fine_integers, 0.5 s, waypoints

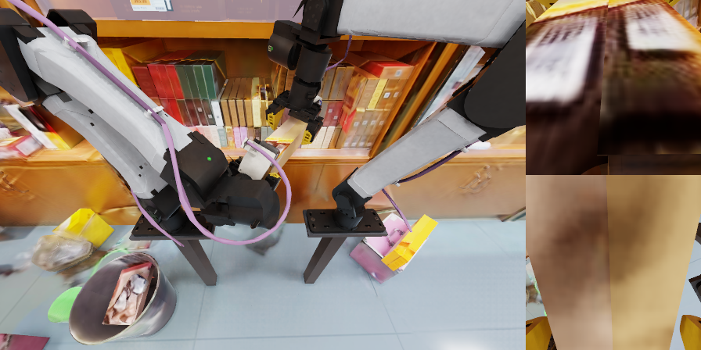R 156 -78 697, 12 14 -98, -53 -83 -18, 79. L 71 -7 639, 84 -47 -26, -53 -82 -22, 50. Camera -252 5 928, 73 -3 -69, -2 -100 1
15555,-7840,69684,-28485,8465,-1173,7923,7092,-727,63924,22131,-8618,17938,5017

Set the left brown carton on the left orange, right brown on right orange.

15559,-7808,69606,-28407,8403,-1058,1853,7118,-679,64011,22189,-8657,17930,903
